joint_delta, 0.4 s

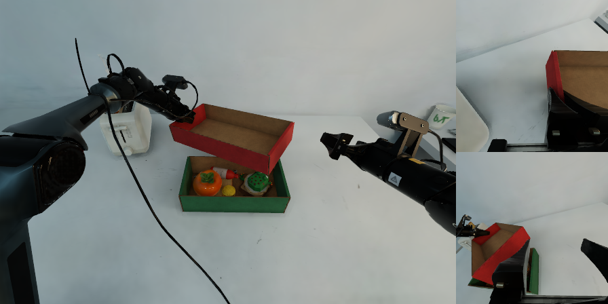R joints 4 63 -32 -30 -11 46, 352 -246 232, 93 18 -31, 7 -94 -33, 95. L joints -6 123 -113 -31 51 35, 549 145 163, 49 -45 -74, -55 -83 14, 8. Camera 15 32 512, 73 -2 -68, -1 -100 2

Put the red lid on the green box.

R533507618241186857501 L553407669245540898492
